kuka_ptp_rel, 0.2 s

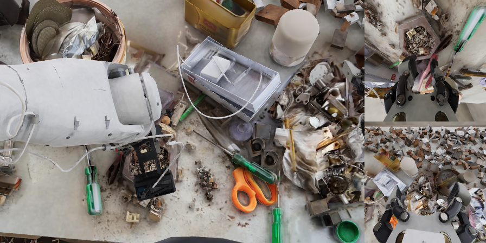R joints -53 -66 82 -113 -65 10 79, 560 -241 234, 82 14 -55, 16 -99 0, 120. L joints -44 -74 61 -105 69 -38 10, 376 157 75, -1 0 -100, -45 89 0, 32. Camera 174 27 920, 30 6 -95, 19 -98 0

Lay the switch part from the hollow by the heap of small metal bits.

L: PTP_REL {A1 1.64, A2 -0.64, A3 -0.29, A4 -0.50, A5 -1.44, A6 0.92, A7 -2.75}
L: GRIP(32.3)
